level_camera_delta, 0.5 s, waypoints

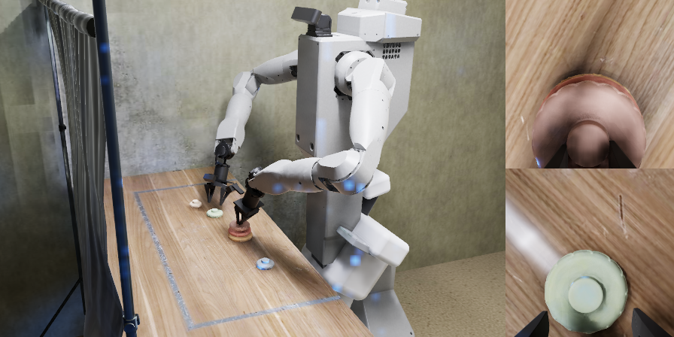R -153 858 1959, -19 90 -39, -90 0 43, 51. L -42 844 1749, -33 90 28, 65 1 76, 25. Camera 915, 0 34 94, 100 0 0

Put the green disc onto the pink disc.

R500502496500499499501 L500504500500500500475
